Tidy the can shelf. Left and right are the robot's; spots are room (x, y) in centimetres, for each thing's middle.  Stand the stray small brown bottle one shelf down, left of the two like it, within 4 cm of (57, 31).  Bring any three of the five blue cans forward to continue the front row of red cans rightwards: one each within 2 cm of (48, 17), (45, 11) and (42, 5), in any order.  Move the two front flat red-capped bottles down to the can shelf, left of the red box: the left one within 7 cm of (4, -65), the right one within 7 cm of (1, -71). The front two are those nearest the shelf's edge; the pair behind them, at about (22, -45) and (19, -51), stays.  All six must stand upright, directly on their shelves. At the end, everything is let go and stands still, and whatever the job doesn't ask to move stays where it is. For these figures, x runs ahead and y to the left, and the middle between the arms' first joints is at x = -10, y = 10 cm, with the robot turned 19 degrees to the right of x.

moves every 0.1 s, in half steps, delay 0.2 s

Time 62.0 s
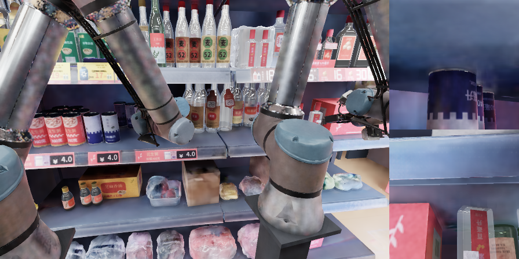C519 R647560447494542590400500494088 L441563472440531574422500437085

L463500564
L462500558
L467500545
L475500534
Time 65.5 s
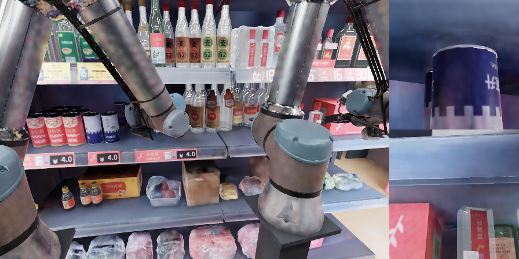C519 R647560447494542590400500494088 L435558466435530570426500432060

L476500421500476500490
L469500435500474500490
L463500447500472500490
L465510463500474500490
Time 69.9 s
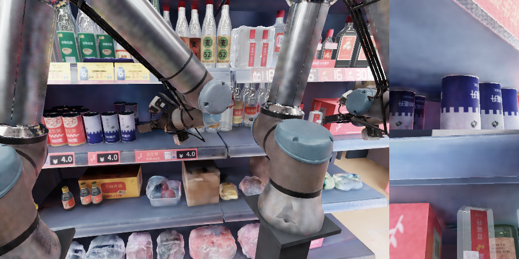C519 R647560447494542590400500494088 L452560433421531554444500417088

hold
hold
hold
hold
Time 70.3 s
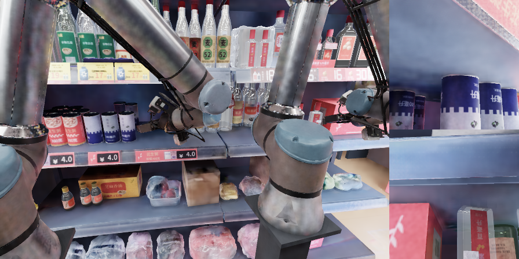C519 R647560447494542590400500494088 L452560433421531554444500417088

hold
hold
hold
hold
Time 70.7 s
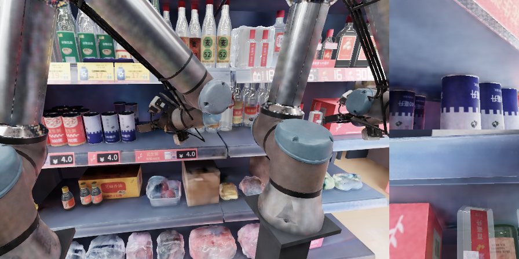C519 R647560447494542590400500494088 L452560433421531554444500417088

done
